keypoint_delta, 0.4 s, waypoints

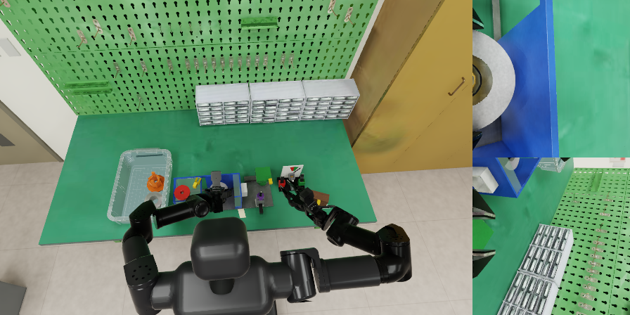R 216 1130 552, -55 25 80, 79 -18 59, 34. L -108 1326 626, -3 76 65, 100 0 4, 99. Camera 1425, -1 85 53, 100 1 0

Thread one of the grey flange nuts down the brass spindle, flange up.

R500500500497502497504499502 L499525497486501498516500500
